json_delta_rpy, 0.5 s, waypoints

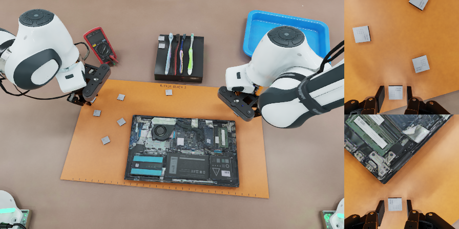R 345 -221 17, 1 0 -100, 73 69 0, 40. L 386 307 16, -1 0 -100, -92 39 0, 39. Camera -8 8 709, 43 1 -90, 2 -100 0

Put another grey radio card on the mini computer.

{"right": {"position": {"x": -0.1, "y": -0.1, "z": 0.0}, "grip": 0.45}, "left": {"position": {"x": 0.0, "y": -0.2, "z": 5.2}, "rotation": {"roll": 0.2, "pitch": 0.1, "yaw": 0.0}, "grip": 0.00}}
